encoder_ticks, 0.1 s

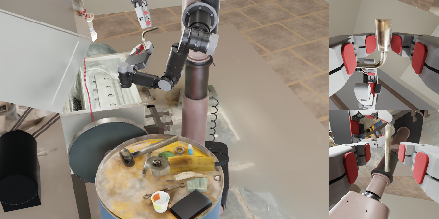R joints -10 85 -143 72 97 -106 -104, 300 -127 326, -31 41 -86, -20 -91 -36, 66. L joints -104 -103 109 -68 -84 74 -110, 309 -109 216, -11 -99 0, 92 -10 -39, 25. Torso joints 206. Base. Head 24 60. Camera -18 1990 1378, 8 -79 -61, -99 -10 0
1938,3015,417,2865,3152,844,866,66,866,878,3283,1269,1095,2891,791,25,206,0,0,2048,2320,2730

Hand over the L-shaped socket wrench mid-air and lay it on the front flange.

1921,2999,410,2906,3153,857,875,45,866,878,3283,1269,1095,2891,791,24,206,0,0,2048,2318,2728
